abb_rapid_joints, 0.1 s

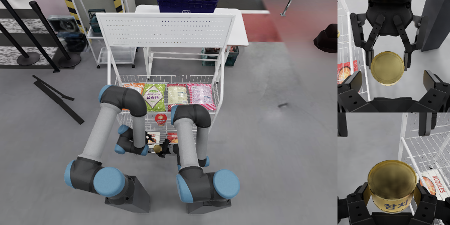R joints -175 9 110 -231 -47 -61, 358 82 -363, 21 70 -69, 96 -27 1, 58. L joints -192 -8 119 -201 -133 91, 361 135 -306, -15 -67 -72, -98 22 0, 85. Camera -150 -9 1033, 53 1 -85, 2 -100 0
T_ROB_R: MoveAbsJ [-175.1,9.2,110.2,-230.5,-47.3,-61.1], vmax, fine, tool0;
T_ROB_R: g_MoveTo 58.1;
T_ROB_L: MoveAbsJ [-192.2,-8.0,119.0,-200.6,-133.5,90.8], vmax, fine, tool0;
T_ROB_L: g_MoveTo 84.9;

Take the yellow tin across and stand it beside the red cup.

T_ROB_R: MoveAbsJ [-175.0,8.7,110.8,-229.6,-47.3,-62.8], vmax, fine, tool0;
T_ROB_R: g_MoveTo 18.0;
